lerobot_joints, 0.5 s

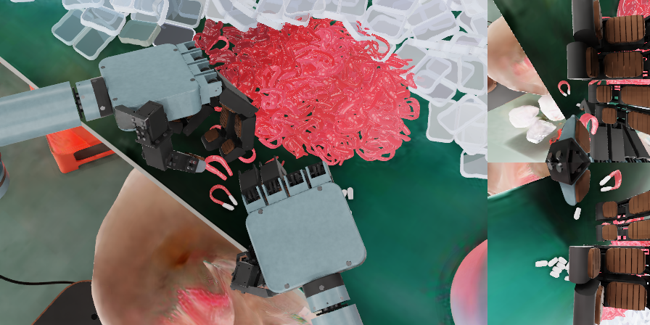R joints 149 -76 -19 51 -117 -42 -3, 460 -56 26, 17 3 -99, -82 -55 -16, 27, tips -71 -77 104, -74 -111 111, -52 -124 110, -14 -82 62, 5 -92 53. L joints -85 -119 -98 85 -68 -37 -106, 458 28 96, -33 -48 -81, 94 -21 -26, 17, tips -69 82 99, -72 115 108, -44 111 100, -12 82 61, 8 92 52. Camera 287 -141 756, 27 20 -94, 62 -79 1
{"right_j1.pos": 149.0, "right_j2.pos": -76.0, "right_j3.pos": -19.2, "right_j4.pos": 51.2, "right_j5.pos": -116.9, "right_j6.pos": -41.8, "right_j7.pos": -2.9, "right_grip.pos": 18, "right_thumb_x.pos": -71.5, "right_thumb_y.pos": -77.2, "right_thumb_z.pos": 103.9, "right_index_x.pos": -74.1, "right_index_y.pos": -111.2, "right_index_z.pos": 111.1, "right_middle_x.pos": -52.4, "right_middle_y.pos": -124.5, "right_middle_z.pos": 110.3, "right_ring_x.pos": -14.2, "right_ring_y.pos": -81.9, "right_ring_z.pos": 62.3, "right_little_x.pos": 5.4, "right_little_y.pos": -92.1, "right_little_z.pos": 53.4, "left_j1.pos": -85.5, "left_j2.pos": -118.9, "left_j3.pos": -98.4, "left_j4.pos": 84.8, "left_j5.pos": -68.3, "left_j6.pos": -37.4, "left_j7.pos": -105.8, "left_grip.pos": 12, "left_thumb_x.pos": -68.5, "left_thumb_y.pos": 82.0, "left_thumb_z.pos": 99.5, "left_index_x.pos": -72.1, "left_index_y.pos": 115.0, "left_index_z.pos": 108.2, "left_middle_x.pos": -44.3, "left_middle_y.pos": 111.4, "left_middle_z.pos": 100.1, "left_ring_x.pos": -12.1, "left_ring_y.pos": 82.3, "left_ring_z.pos": 61.2, "left_little_x.pos": 8.2, "left_little_y.pos": 91.5, "left_little_z.pos": 52.3}

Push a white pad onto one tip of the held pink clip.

{"right_j1.pos": 149.0, "right_j2.pos": -76.0, "right_j3.pos": -19.2, "right_j4.pos": 51.2, "right_j5.pos": -116.9, "right_j6.pos": -41.8, "right_j7.pos": -2.9, "right_grip.pos": 20, "right_thumb_x.pos": -71.2, "right_thumb_y.pos": -77.3, "right_thumb_z.pos": 103.7, "right_index_x.pos": -74.2, "right_index_y.pos": -111.4, "right_index_z.pos": 111.2, "right_middle_x.pos": -52.2, "right_middle_y.pos": -123.8, "right_middle_z.pos": 110.0, "right_ring_x.pos": -14.2, "right_ring_y.pos": -82.0, "right_ring_z.pos": 62.5, "right_little_x.pos": 5.4, "right_little_y.pos": -91.8, "right_little_z.pos": 52.8, "left_j1.pos": -88.4, "left_j2.pos": -120.9, "left_j3.pos": -102.8, "left_j4.pos": 85.7, "left_j5.pos": -48.1, "left_j6.pos": -40.7, "left_j7.pos": -130.8, "left_grip.pos": 10, "left_thumb_x.pos": -68.6, "left_thumb_y.pos": 82.1, "left_thumb_z.pos": 99.4, "left_index_x.pos": -72.2, "left_index_y.pos": 115.4, "left_index_z.pos": 108.4, "left_middle_x.pos": -44.3, "left_middle_y.pos": 111.3, "left_middle_z.pos": 100.0, "left_ring_x.pos": -12.0, "left_ring_y.pos": 82.3, "left_ring_z.pos": 61.0, "left_little_x.pos": 8.2, "left_little_y.pos": 91.7, "left_little_z.pos": 52.8}
